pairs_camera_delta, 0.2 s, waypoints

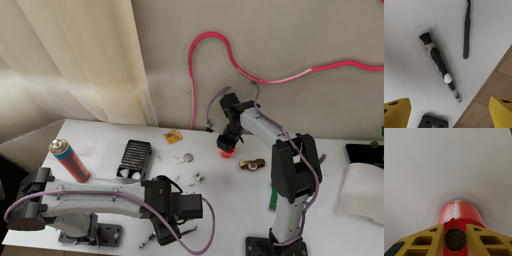R 127 65 928, -17 48 86, 53 -69 49, 18. L -79 285 712, -2 54 84, 35 79 -50, 70. Camera 878, 2 -53 -85

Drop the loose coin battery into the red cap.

R: position x=+21 y=-5 z=-14 rotation rx=+1.2 ry=+0.7 rz=-1.5 grip=-5 | L: position x=+1 y=+0 z=+0 rotation rx=+0.2 ry=-0.3 rz=-0.5
